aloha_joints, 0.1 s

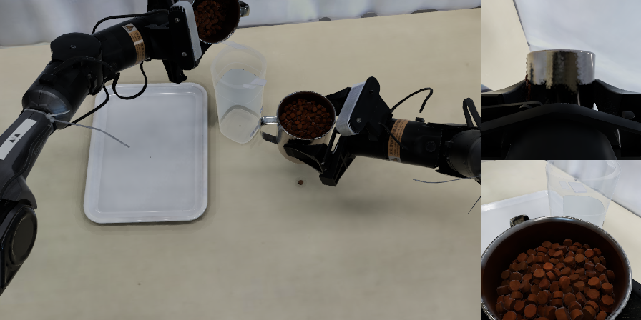R joints -2 117 -57 -80 -55 37, 431 -135 125, 47 79 -41, 86 -51 0, 79. L joints -17 139 -115 94 -31 -19, 597 -3 200, 62 -72 -30, 50 7 86, 79. Camera 6 -8 836, 47 -4 -88, -9 -100 -1
[-0.292, 2.418, -2.002, 1.638, -0.540, -0.333, 0.79, -0.040, 2.040, -1.001, -1.392, -0.964, 0.647, 0.79]

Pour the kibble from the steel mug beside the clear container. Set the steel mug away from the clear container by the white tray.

[-0.291, 2.406, -2.006, 1.643, -0.536, -0.336, 0.39, -0.040, 2.033, -1.002, -1.392, -0.979, 0.649, 0.38]
